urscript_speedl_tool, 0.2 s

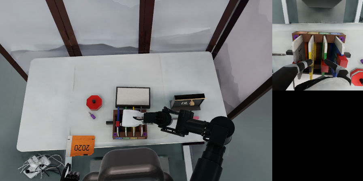R -14 1116 339, 4 100 1, -100 4 -5, 25, tips -30 131 183, -36 172 192, -34 130 137, -57 132 135, -75 133 133. L -328 1241 163, -17 0 98, 0 100 0, 29, tips 48 127 182, 54 172 190, 48 129 136, 70 131 131, 89 132 128. Camera 1275, 2 90 43, 100 -2 0

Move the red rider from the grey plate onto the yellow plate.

speedl(in_tool([-0.014, -0.008, -0.012, 0.03, 0.01, 0.03]), a=5) # right
rq_move(170) # right
set_thumb([0.000, 0.000, 0.000]) # right
set_index([0.000, 0.000, 0.000]) # right
set_middle([0.000, 0.000, 0.000]) # right
set_ring([0.000, 0.000, 0.000]) # right
set_little([0.000, 0.000, 0.000]) # right
speedl(in_tool([0.000, 0.000, 0.000, 0.00, 0.00, 0.00]), a=5) # left
rq_move(161) # left
set_thumb([0.000, 0.000, 0.000]) # left
set_index([0.000, 0.000, 0.000]) # left
set_middle([0.000, 0.000, 0.000]) # left
set_ring([0.000, 0.000, 0.000]) # left
set_little([0.000, 0.000, 0.000]) # left
